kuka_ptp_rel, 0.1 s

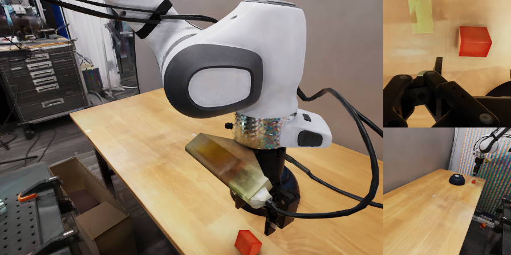R joints -46 29 16 -115 -12 143 -23, 519 -304 90, 0 0 -100, 0 100 0, 70. Camera 274 -529 443, 44 77 -46, 85 -52 -6

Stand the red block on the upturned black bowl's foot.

PTP_REL {A1 0.05, A2 0.15, A3 -0.02, A4 -0.13, A5 -0.14, A6 0.29, A7 0.14}
GRIP(70.3)
